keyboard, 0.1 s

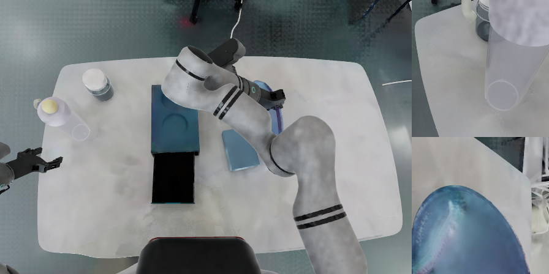R 225 592 271, 71 69 15, 68 -72 14, 7. L -412 763 167, 24 83 51, 92 -2 -40, 64. Camera 853, 7 95 29, 100 -7 0

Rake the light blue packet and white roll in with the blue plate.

R> d5 r12 w1 x7
